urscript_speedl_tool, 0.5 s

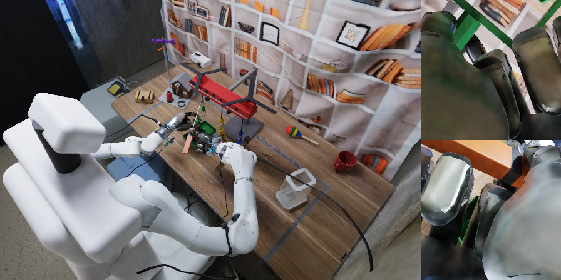R -90 953 763, -91 -4 41, -7 -96 -26, 13, tips -39 -150 239, -39 -172 240, -18 -139 143, 9 -133 147, 29 -139 138. L -56 1009 875, 97 26 1, 0 -1 100, 14, tips -11 162 229, -13 184 229, 1 151 133, 23 148 131, 42 154 122. Camera 1185, 0 80 60, 100 0 0

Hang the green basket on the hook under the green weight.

speedl(in_tool([0.000, 0.000, 0.000, 0.00, 0.00, 0.00]), a=5) # right
rq_move(255) # right
set_thumb([0.000, 0.000, 0.000]) # right
set_index([0.000, 0.000, 0.000]) # right
set_middle([0.000, 0.000, 0.000]) # right
set_ring([0.000, 0.000, 0.000]) # right
set_little([0.000, 0.000, 0.000]) # right
speedl(in_tool([0.007, 0.038, 0.034, 0.00, 0.00, 0.00]), a=5) # left
rq_move(255) # left
set_thumb([0.000, 0.000, 0.000]) # left
set_index([0.000, 0.000, 0.000]) # left
set_middle([0.000, 0.000, 0.000]) # left
set_ring([0.000, 0.000, 0.000]) # left
set_little([0.000, 0.000, 0.000]) # left
